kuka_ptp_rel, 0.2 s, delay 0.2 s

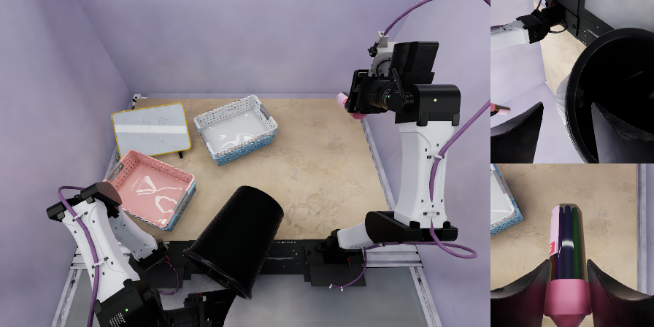R joints 0 86 121 -72 0 -1, 341 -300 390, 79 1 -62, 1 -100 0, 41. L joints -145 69 64 -52 -46 42, -123 51 236, 12 -80 -59, -5 59 -81, 55. Camera -110 10 857, 48 -1 -87, 0 -100 0

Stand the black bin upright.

R: GRIP(0.0)
L: PTP_REL {A1 -0.10, A2 -0.46, A3 -1.76, A4 1.57, A5 0.28, A6 1.52}
L: GRIP(55.9)
